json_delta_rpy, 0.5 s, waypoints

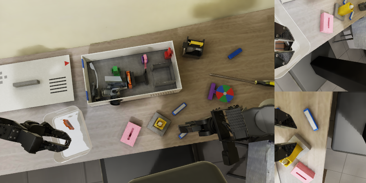R 190 -140 87, 4 44 -90, -15 89 43, 33. L 204 289 134, -32 -56 -77, -86 50 -1, 23. Camera 202 34 990, 16 -3 -99, -16 -99 0

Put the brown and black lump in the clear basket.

{"right": {"position": {"x": 6.6, "y": -14.1, "z": -6.1}, "rotation": {"roll": 0.1, "pitch": 10.1, "yaw": -7.8}, "grip": 0.29}, "left": {"position": {"x": -0.8, "y": -0.2, "z": -37.8}, "rotation": {"roll": -0.1, "pitch": 0.4, "yaw": 0.0}, "grip": 0.00}}
